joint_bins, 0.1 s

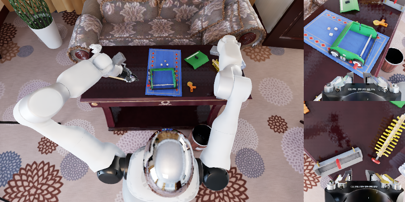R joints -113 -84 21 60 88 -22 -61, 619 -400 112, 6 -31 -95, 86 -47 21, 33. L joints 88 56 -44 -101 -105 19 37, 517 164 171, 31 -49 -82, -85 -53 0, 23. Camera -84 43 1054, 46 2 -89, 6 -100 1

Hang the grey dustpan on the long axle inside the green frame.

128 127 135 128 114 128 121 78 128 128 128 128 128 128 128 59
